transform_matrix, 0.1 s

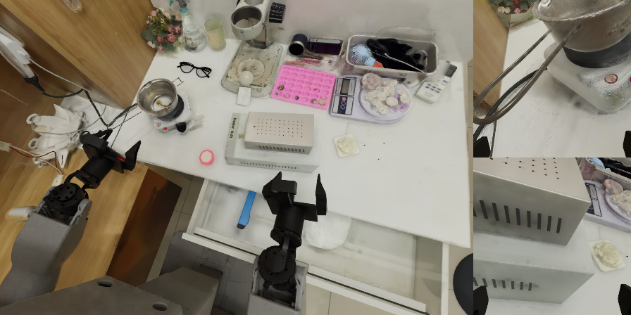R 453 -262 106, 94 -4 -35, 8 -95 32, 89. L 452 249 92, 93 0 -36, -12 -95 -30, 89. Camera 323 -211 613, 27 20 -94, 27 -95 -13
right matrix: 0.340 0.075 0.937 0.453 0.322 -0.946 -0.041 -0.262 0.884 0.316 -0.346 0.106; gripper: 0.089
left matrix: 0.338 -0.119 0.934 0.452 -0.327 -0.945 -0.002 0.249 0.883 -0.305 -0.358 0.092; gripper: 0.089

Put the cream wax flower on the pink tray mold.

right matrix: 0.349 0.096 0.932 0.455 0.311 -0.950 -0.018 -0.268 0.884 0.296 -0.361 0.104
